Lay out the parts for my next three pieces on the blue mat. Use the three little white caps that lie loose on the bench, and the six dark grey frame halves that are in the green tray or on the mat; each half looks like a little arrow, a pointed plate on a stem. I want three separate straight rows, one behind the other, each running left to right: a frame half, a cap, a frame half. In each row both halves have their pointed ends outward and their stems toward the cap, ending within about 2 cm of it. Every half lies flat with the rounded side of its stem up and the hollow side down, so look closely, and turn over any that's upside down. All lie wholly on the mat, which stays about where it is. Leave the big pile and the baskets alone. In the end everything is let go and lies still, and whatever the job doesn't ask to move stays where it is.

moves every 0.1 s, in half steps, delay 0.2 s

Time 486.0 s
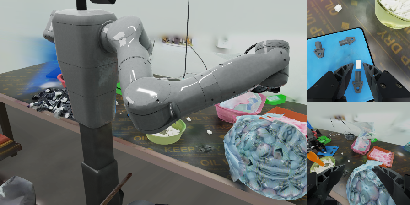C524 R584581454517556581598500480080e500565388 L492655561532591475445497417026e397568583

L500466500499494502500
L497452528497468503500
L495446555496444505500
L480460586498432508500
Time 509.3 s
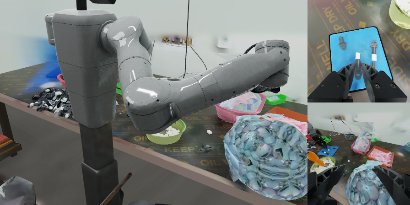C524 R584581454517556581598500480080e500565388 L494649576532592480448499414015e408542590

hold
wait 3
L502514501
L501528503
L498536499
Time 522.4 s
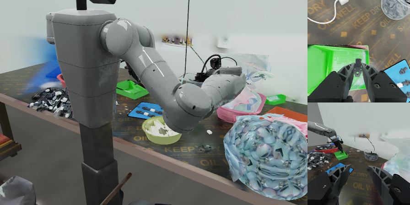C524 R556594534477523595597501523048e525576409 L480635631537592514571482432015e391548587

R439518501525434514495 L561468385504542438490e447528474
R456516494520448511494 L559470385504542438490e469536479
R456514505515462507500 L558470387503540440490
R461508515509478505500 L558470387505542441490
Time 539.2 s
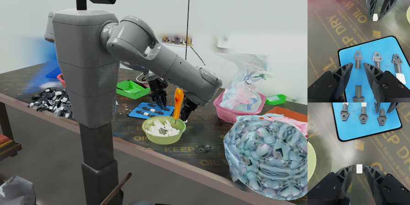C524 R541657543474595517555500584030e544577456 L515656580535591478445500417030e421563584

R500468500499502502500 L496462499
R521446482501512503500 L528454461502500501500
R542430463503520503500 L557460422
R569442432503522503500 L579476383499504502500e561528474
R581458415505522504500 L579490381e572540460
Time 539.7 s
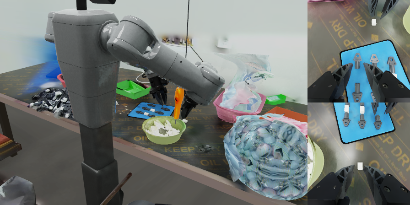C524 R543649540474595519559500581030e545575452 L518650576533592479446501416030e423562584

R585470408503522503500 L579498374
R579470414501520503500 L575500386499500502500
R555478440501514503500 L555500415
R538486460502510501500 L536500442
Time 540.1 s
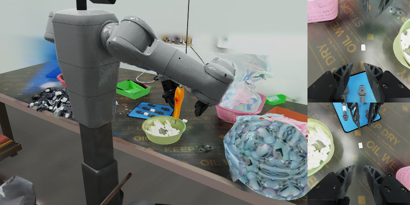C524 R558640525474593526571500571030e547568437 L534647553532592479445501417030e436568577

R516496482 L515504480
R507500492 L505502491
L497504501
L497502501
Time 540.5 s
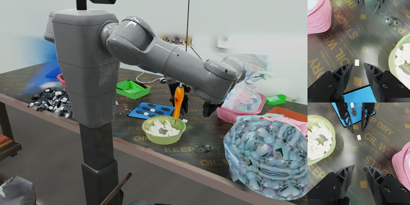C524 R564638518475593528575500567030e547564430 L541647542532592479444500417030e445570571

hold
L500516500
L502528501
L502542501
L502548501
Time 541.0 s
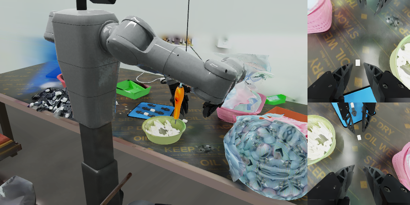C524 R564638518475593528575500567030e547564430 L542648543532592479445500417030e445570571

L497542501
L496532501
L496518501502498501478
L496510499502498501478
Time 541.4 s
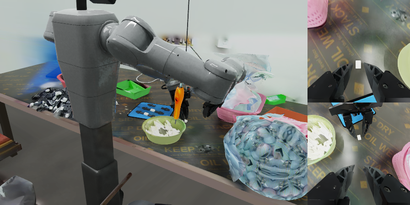C524 R564638518475593528575500567030e547564430 L542655543532592479445500417030e446573568

L497504497499500502489e504492501
L498502499499500502494e506492502
L497504503502500501494
L497504501502500501494
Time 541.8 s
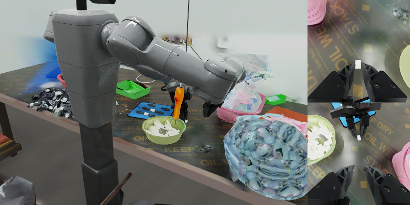C524 R564638518475593528575500567030e547564430 L542657542532592479445499416014e447573568

L497484501
L497468501
L475454530
L453452558
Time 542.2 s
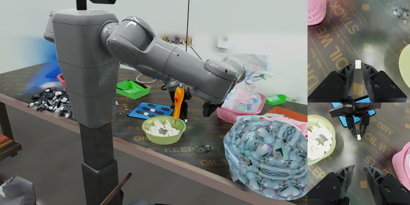C524 R564638518475593528575500567030e547564430 L542655543531593480445500416014e446572569

L430474591
L421492598
L412506608
L411506605
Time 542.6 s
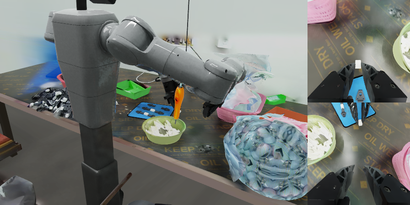C524 R564638518475593528575500567030e547564430 L532648555532592479445500416014e436567578

L414506602
L418506597
L441504571
L461504548
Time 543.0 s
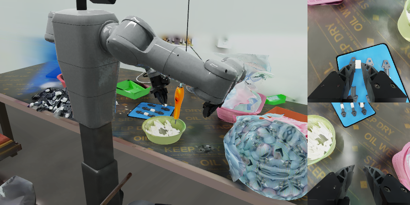C524 R564638518475593528575500567030e547564430 L515649576532592479445500417014e421562585

L480502521e484506499
L490502511e490510497
hold
hold
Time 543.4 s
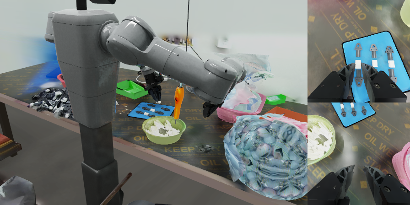C524 R564638518475593528575500567030e547564430 L508649585531593480445501417014e415560586

L496504499
L496504499
hold
hold
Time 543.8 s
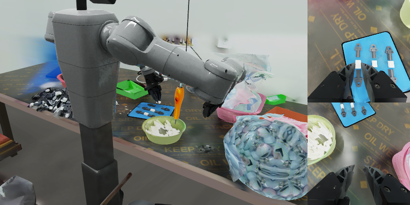C524 R564638518475593528575500567030e547564430 L508649585532593479445500416014e414561586

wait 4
L499516502
L499532502
L498538499
L497534497
L498520499500502500515
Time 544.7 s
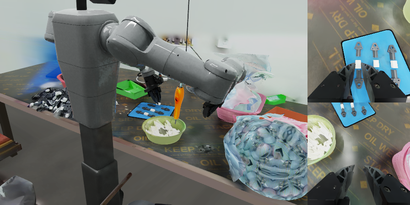C524 R564638518475593528575500567030e547564430 L508653585532593480445500416014e415563585

L498508499500502500515
L500502500500500500510
hold
hold
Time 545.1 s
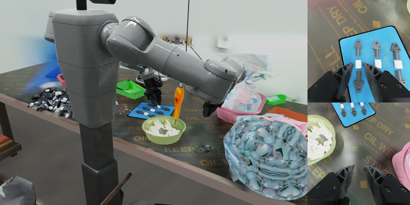C524 R564638518475593528575500567030e547564430 L508656585532593480445501417027e415564585

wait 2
L501486498
L501470498
L479438508497500497500
L460416519494500492500
L435412531496500488500e403472506
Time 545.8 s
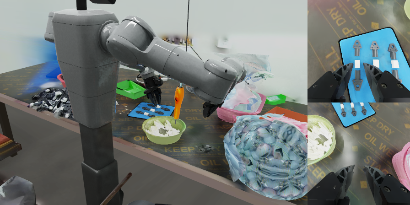C524 R564638518475593528575500567030e547564430 L507652584531593479445500417028e413563585

L420416533494502487500e391474498
L414426533493500489500
L420430533495500490500
L444446522496500492500
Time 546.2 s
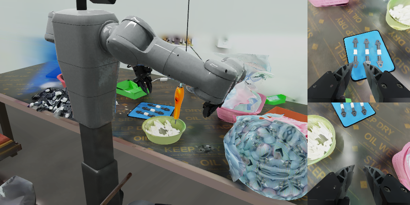C524 R564638518475593528575500567030e547564430 L492636590538589475445500417028e395556586

L465464516
L486482504
L497490503
L503494499
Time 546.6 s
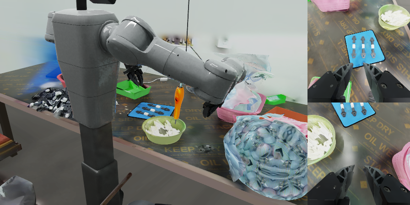C524 R564638518475593528575500567030e547564430 L481628595541587473445500416028e384552584

L503496499
L502496501
L502496501
L502496501
L502496501
L502496501
L502496501
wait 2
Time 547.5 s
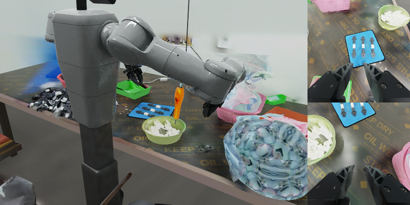C524 R564638518475593528575500567030e547564430 L482627595541587473445500417028e383552584

hold
hold
hold
hold
